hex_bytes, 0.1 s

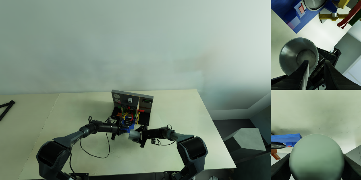R 12 845 309, -79 60 13, -21 -7 -97, 67. L -58 794 336, 81 56 17, 35 -69 63, 25. Camera 936, 1 75 66, 100 -1 0

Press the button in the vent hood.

800800800800800800BC080280282280F8097FDBD4
